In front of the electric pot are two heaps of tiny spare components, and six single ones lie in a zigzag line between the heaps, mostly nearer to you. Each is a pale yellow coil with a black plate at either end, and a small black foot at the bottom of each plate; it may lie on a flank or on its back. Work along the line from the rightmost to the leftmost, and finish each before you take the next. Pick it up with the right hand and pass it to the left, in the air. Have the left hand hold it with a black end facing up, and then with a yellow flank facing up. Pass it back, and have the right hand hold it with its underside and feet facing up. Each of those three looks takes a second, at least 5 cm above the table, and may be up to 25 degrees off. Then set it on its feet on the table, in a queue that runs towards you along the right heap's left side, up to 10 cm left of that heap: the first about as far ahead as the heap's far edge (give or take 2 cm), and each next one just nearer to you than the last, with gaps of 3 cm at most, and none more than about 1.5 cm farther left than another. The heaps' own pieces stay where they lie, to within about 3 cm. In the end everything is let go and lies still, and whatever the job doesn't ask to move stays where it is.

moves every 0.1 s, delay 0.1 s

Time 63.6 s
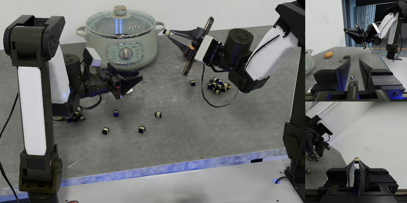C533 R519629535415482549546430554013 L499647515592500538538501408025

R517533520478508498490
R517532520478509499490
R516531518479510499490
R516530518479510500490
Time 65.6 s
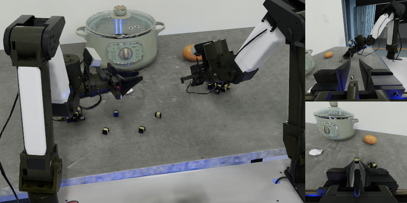C533 R540673561476552582596498529013 L499647515592500538538501408025

R505518503492512502490
R504517502496506501490
R502515502
R501510504
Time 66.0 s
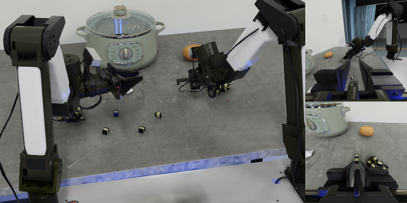C533 R540679561482557580597500522013 L499647515592500538538501408025

R501505503
R501505503
R501506502
R501508502
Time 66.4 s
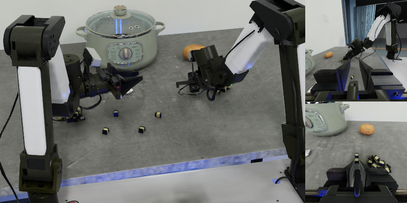C533 R540682562482556581598500522013 L499647515592500538538501408025

R500507502
R500508502
R501506502
R501503501
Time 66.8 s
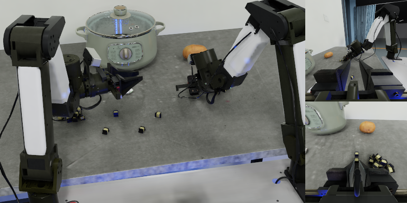C533 R540684562482557581598500522013 L499647515592500538538501408025

hold
hold
hold
hold
R500501500500500501516 L500499501493500500500
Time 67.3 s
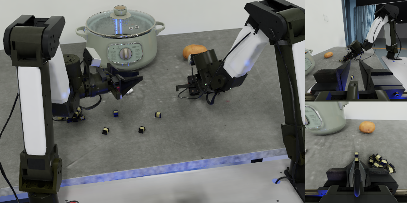C533 R540684563482556581598500521013 L499647515592500538538501408025

R500501500500500501516 L500499501486499500500
R501497497500500500511 L501498502481498500500
R501493495 L501500503479498501500
R502484492 L501501504479497501500
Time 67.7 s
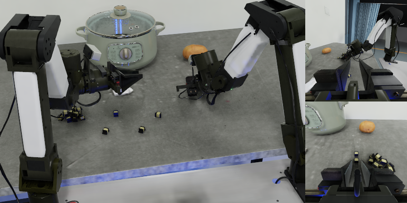C533 R541683562482556581598501522027 L499646516592508538539483409025

R503478490 L501502503479496501500
R501477488497495497500 L501501503480496501500
R499480487494489494500 L501499503480496500500
R492482481492484492500 L501499502480495500500
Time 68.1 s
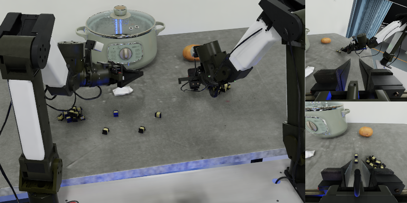C533 R541673557477559577596498529027 L499646517590520539544459420025

R488481475492483492500 L500499502480495501500
R484485470492483492500 L500499503481494501500
R482489468492483493500 L501500502481494501500
R481495469493483493500 L500499502481493501500
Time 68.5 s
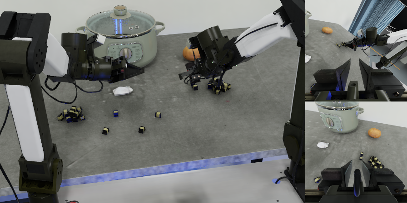C533 R536667549469567567589494546027 L499646517587529539548443434025

R481496470494483494500 L500498503482493501500
R481498472494482495500 L500498502482492500500
R481498473495482495500 L500498502482492500500
R482501474495482496500 L500498502482492501500
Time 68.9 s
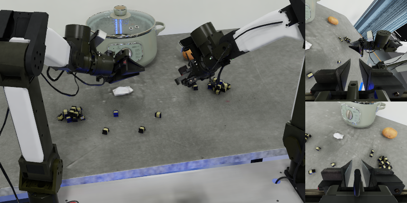C533 R529667538461574554576493565027 L500645518584539538554429454025

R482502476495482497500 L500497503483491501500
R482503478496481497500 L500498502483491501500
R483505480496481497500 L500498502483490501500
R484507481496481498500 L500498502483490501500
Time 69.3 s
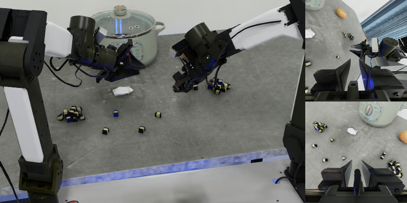C533 R522669529452579538557495582027 L500645519579549537558421480025

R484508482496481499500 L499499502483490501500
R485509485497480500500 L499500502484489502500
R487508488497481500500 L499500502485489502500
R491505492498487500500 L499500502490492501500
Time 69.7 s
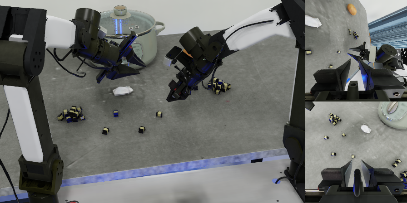C533 R517673525447581524539499592027 L500645519574557536561421501025

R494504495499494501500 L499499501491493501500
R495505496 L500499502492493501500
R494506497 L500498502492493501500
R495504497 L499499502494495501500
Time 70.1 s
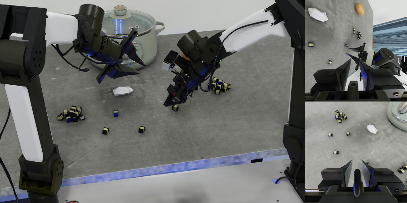C533 R516676524446581521535499594027 L500645519571562535560422516025

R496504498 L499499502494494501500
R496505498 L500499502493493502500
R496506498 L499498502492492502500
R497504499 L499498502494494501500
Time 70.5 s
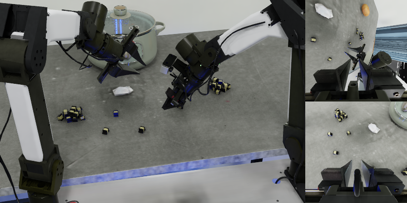C533 R515678523445581521535499594027 L500644519567566534559425529025

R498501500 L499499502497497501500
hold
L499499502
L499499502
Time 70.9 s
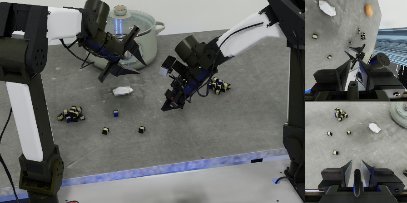C533 R515678523445581521535499594027 L500645519567567533559426531025

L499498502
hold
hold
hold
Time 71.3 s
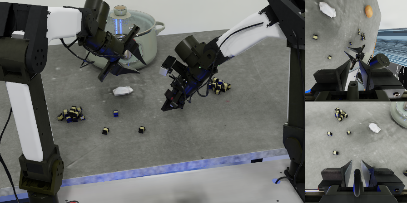C533 R514678523445581521534500594027 L500644519566567534559426531025

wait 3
R506499503500501500500 L501500499500502500500
R513497507500502500500 L501500498500504500500
R519494510500503499500 L501500496500506500500
R523492511500503499500 L501500495500507500500
